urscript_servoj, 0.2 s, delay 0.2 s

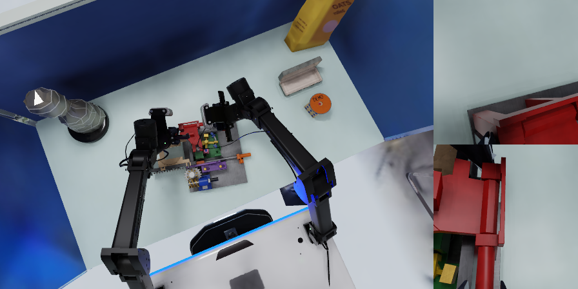R joints 12 130 108 -43 -42 -58, 493 -89 91, 18 70 -69, 98 -21 3, 21. L joints -21 131 112 -36 20 -10, 510 25 84, 34 -53 -78, -40 -83 38, 0. Camera 284 -35 968, 14 -6 -99, -37 -93 0
servoj([0.2050, 2.2725, 1.8848, -0.7506, -0.7252, -1.0150]) # right
rq_move(194) # right
servoj([-0.3735, 2.2928, 1.9562, -0.6235, 0.3562, -0.1741]) # left
rq_move(255) # left

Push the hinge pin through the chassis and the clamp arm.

servoj([0.1440, 2.2096, 1.9102, -0.8794, -0.7560, -1.0884]) # right
servoj([-0.3813, 2.2940, 1.9575, -0.6223, 0.3892, -0.1740]) # left
